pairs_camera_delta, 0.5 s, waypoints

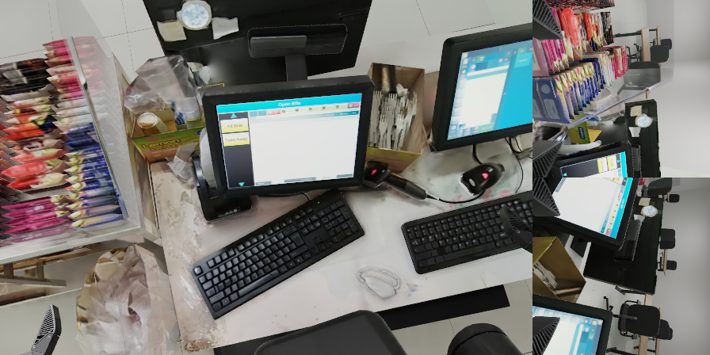R 453 14 775, -54 -69 48, 82 -56 12, 103. L -406 194 734, 19 -85 49, 98 18 -6, 103. Camera 1145, 0 -27 -96

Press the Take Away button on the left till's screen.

L: position x=+70 y=-178 z=-14 rotation rx=+16.9 ry=+12.4 rz=+1.9
